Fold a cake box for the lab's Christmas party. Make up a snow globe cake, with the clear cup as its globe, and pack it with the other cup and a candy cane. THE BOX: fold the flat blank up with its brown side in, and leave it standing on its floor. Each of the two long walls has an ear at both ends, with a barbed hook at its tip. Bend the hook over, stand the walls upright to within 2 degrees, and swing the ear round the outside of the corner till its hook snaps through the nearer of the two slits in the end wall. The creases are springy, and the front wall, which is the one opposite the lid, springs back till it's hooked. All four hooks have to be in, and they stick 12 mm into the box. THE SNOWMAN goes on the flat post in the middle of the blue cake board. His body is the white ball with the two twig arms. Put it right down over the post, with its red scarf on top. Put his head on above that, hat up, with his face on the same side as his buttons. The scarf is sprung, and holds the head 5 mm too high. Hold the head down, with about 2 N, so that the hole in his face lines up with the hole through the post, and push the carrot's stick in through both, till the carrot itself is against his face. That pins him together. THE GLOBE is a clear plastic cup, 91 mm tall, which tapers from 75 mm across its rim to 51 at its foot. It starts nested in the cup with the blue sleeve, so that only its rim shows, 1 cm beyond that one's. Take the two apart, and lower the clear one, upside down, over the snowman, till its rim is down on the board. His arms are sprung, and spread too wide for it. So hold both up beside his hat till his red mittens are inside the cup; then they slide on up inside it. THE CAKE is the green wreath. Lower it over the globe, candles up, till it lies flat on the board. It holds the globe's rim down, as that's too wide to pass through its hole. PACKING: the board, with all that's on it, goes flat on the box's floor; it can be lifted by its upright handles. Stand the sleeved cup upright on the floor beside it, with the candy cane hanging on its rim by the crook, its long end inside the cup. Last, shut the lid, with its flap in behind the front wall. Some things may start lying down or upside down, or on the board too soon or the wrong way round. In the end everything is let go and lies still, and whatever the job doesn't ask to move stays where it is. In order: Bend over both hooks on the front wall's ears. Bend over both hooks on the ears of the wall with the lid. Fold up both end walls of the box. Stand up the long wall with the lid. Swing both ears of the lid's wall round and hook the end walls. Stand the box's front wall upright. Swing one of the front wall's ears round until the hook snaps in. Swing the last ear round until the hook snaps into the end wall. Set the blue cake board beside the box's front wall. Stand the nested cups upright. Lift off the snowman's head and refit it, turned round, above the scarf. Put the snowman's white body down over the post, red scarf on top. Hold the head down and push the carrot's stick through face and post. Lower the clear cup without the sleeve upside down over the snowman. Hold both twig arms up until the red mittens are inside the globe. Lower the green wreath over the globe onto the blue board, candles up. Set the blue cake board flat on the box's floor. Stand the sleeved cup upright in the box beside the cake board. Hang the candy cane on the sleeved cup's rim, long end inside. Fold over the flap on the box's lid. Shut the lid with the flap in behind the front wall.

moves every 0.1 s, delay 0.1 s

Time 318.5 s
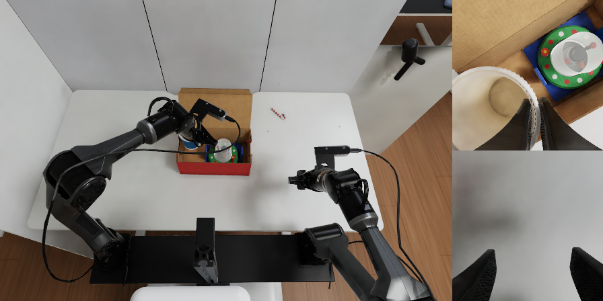C561 R569687331498590543600501501061 L484686366515593532585505448006

L501533499
L501533500
L501533500
L501533501
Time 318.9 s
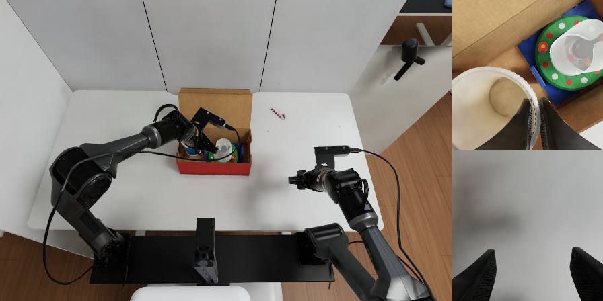C561 R569687331498590543600501501061 L484696365515594531585504447006

L500533501
L500530501
L500527501
L500522501
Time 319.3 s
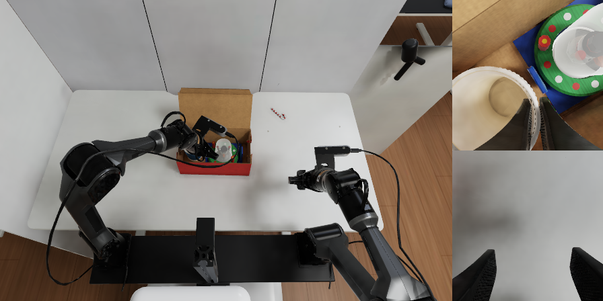C561 R569687331498590543600501501061 L484706365515594531585504447006

L500518500
L499511500
L499506499
L499503499500499499514
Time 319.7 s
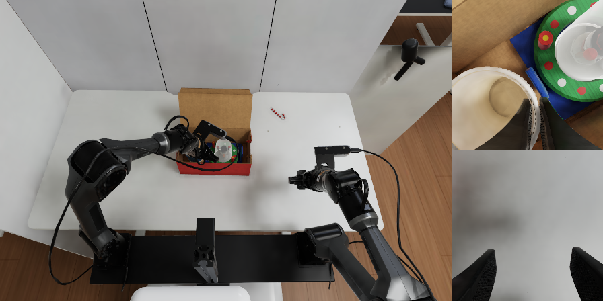C561 R569687331498590543600501501061 L484710365516594532585504447006

L498502499500499500513
L498502499499499500508
L498502499
L498502499
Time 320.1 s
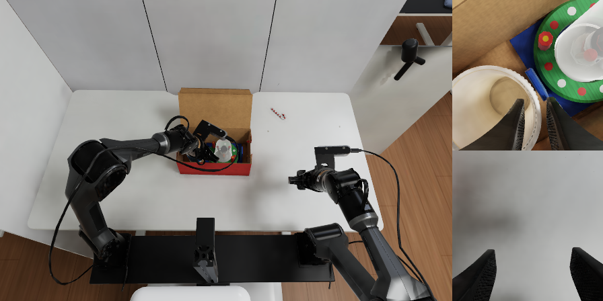C561 R569687331498590543600501501061 L484711366516594532585504448017

L498502499
L498502499
L499502499
L499501499
L499501498
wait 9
R513492528507502494500 L497482494
R526483555514505489500 L494465488
R532476578520505486495 L485446494504497497506
R533472588523503485495 L478436502507495494506
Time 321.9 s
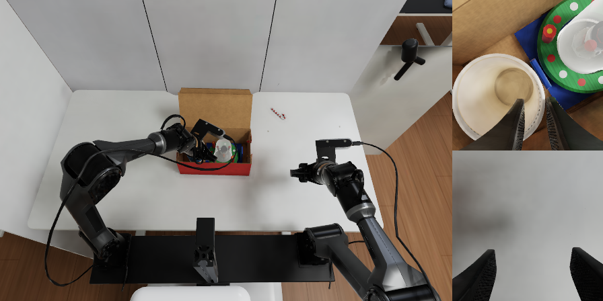C561 R575684344508586551600492497059 L482703363515594532586503449019

R528475591523498486494 L465434507510491492513
R523478593522494487500 L453435508510488492511
R512490593520487490495 L442442501510486493516
R504499593518481493500 L436448495509486494511
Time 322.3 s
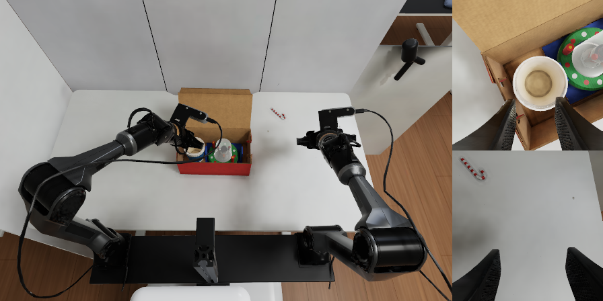C561 R583680374518571568597477498052 L468681366519587545592500461037

R498513590516476497494 L432461483507485496517
R496521587515474499500 L430472474505484498513
R492534575514471502500 L432490462501484499513
R488543565513469505500 L435503454498484500508
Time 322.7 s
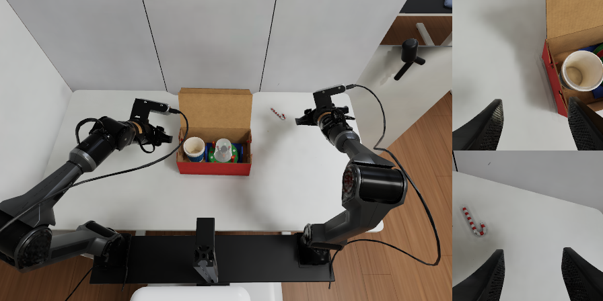C561 R583689402499561580595476519046 L445671358513584553598499479056

R479557540508466513500 L444520447495485501505
R471566520503463519500 L451530444493486502500
R467562504499468521500 L461542443490488502500
R466553498496474520500 L468548443488490502500
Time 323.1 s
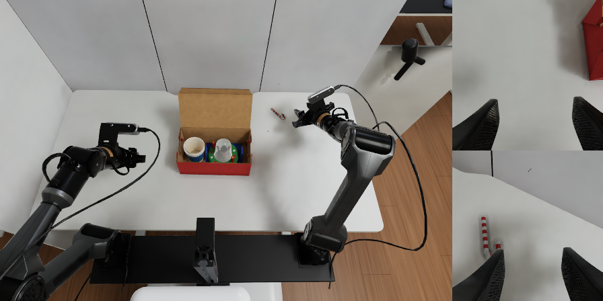C561 R576712412460554574584490553046 L428680339503588548600499496059

R478528498498485514500 L482533462492494501500
R489508500500493508500 L493515482496497500500
R497496500501498503500 L499501497
R501493501 L500497501
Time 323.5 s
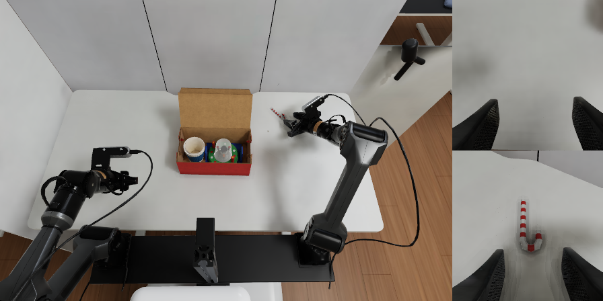C561 R570721411446551566578501563046 L424688329499591540600500502059

R501494501 L500497501
R501494501 L500497501
R501493501 L500498501
R501493501 L500498501
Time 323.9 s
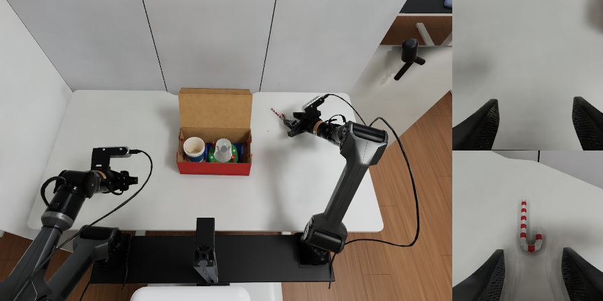C561 R570721411445551566577501563046 L424688329500591541600499502059

R501494501 L500498501
R501494501 L500498501
R501493501 L500498501
R501493501 L500498501
R501494501 L500498501
R493501511 L500498501
R483508520502500502500 L500498501
R482510523
R483511520
R492506512
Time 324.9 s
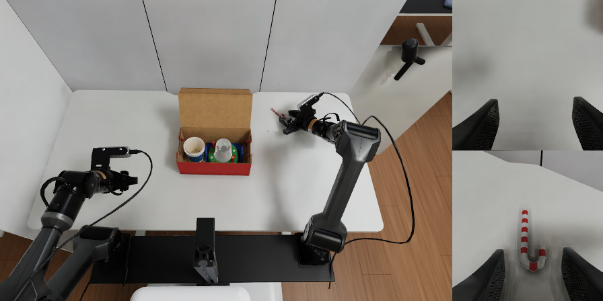C561 R564724417444550566577501564046 L424688329500591541600499502059

R499501507
R502498504
R503497503
R503498503
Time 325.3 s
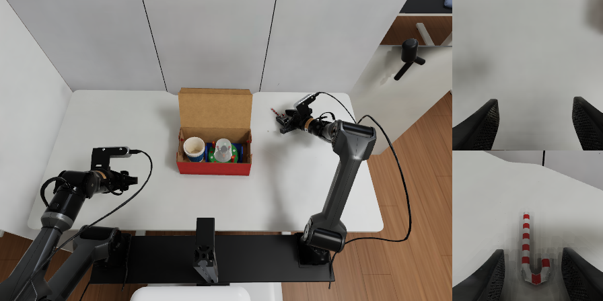C561 R564725418444550566577501564046 L424688330500591541600499502059

R502498502
R502498502
R502498502
R502498502
R502498502
R502498502
R502498502
R502498502
R502498501
R501498501
R501498501
R501498501
R501498501
R501498501
R501498501501501500494
R501498501501501500494
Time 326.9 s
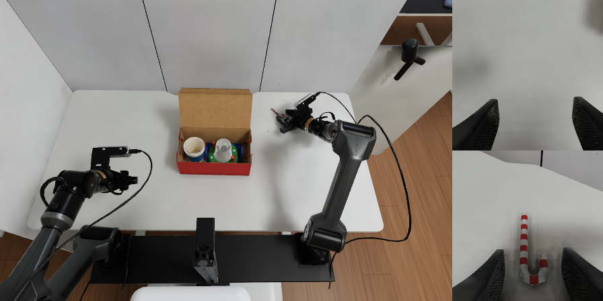C561 R564725418444549567577501563044 L424688330500591541600499502059

R501498501501501499488
R501499500500501499488
R500499500500500499488
R500499499500500500488
